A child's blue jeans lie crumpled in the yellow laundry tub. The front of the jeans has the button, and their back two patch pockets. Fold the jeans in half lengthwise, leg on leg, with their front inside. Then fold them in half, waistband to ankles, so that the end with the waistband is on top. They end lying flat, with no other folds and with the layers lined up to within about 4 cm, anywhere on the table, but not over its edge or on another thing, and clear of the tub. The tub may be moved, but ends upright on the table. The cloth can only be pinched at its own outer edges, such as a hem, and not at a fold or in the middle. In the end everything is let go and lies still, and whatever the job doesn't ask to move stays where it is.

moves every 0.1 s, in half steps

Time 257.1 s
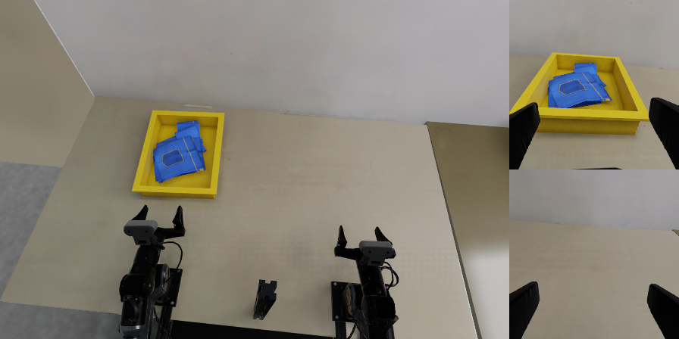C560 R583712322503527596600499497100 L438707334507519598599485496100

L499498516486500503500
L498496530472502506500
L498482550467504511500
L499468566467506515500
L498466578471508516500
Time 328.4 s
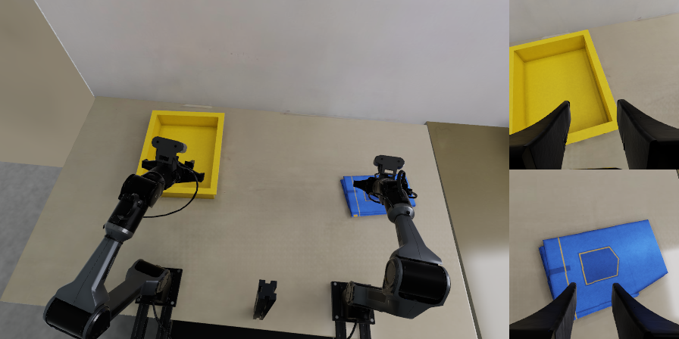C560 R606717359523584549596487477031 L456682359519565573597500475042

R534440445484526527500
R530442448486524531500
R517458465492514521500
R507474481497506510500
R501486492
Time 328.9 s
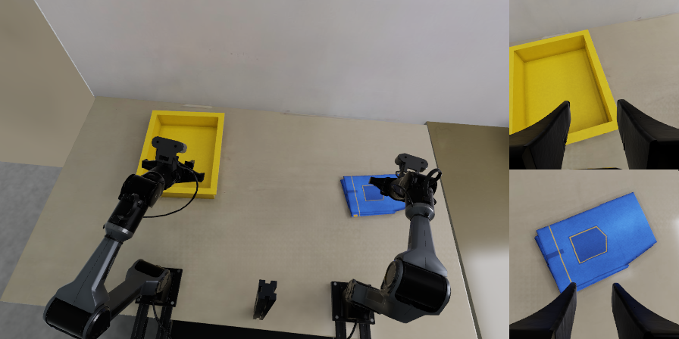C560 R612709351516591538593499463031 L456682359519565573597500475042

R502488496
R502486498
R502486498
R500488498
R500494500
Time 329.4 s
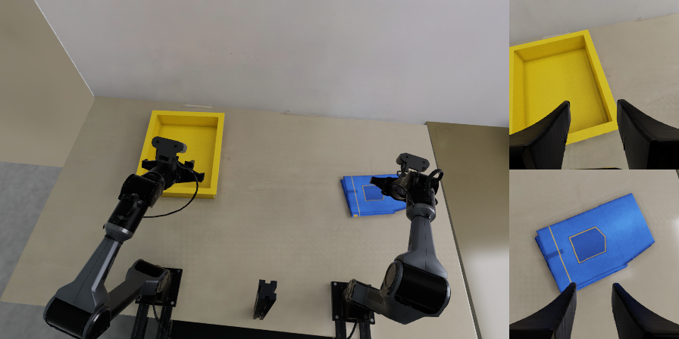C560 R612708351516591539593499463031 L456682359519565573597500475042

hold
hold
hold
hold
hold
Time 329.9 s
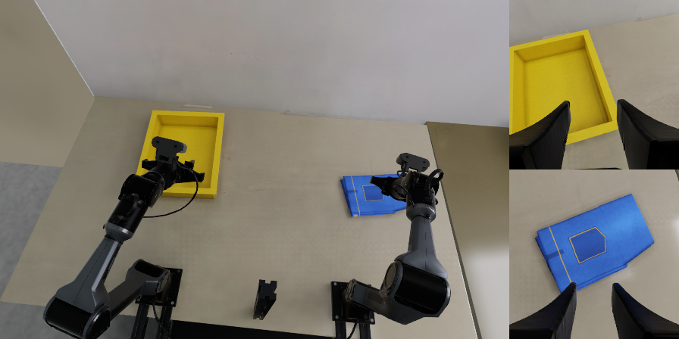C560 R612707351516591539593499463031 L456682359519565573597500475042

hold
hold
hold
hold
hold
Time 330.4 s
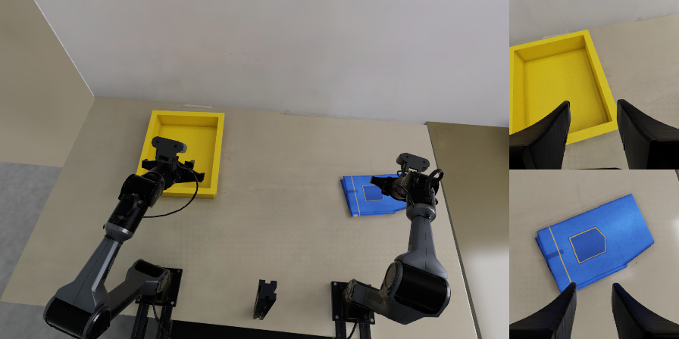C560 R612707351516591539593499463031 L456682359519565573597500475042

hold
hold
hold
hold
hold
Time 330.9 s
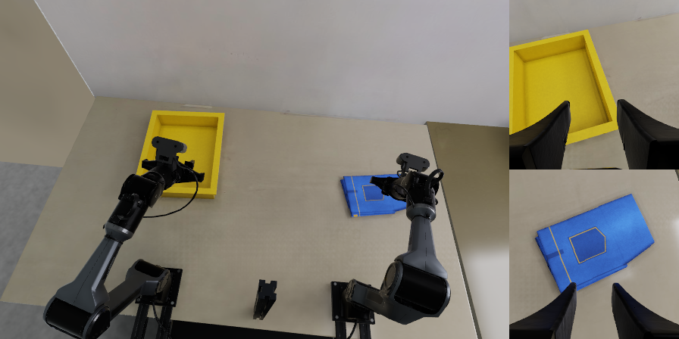C560 R612707351516591539593499463031 L456682359519565573597500475042

done
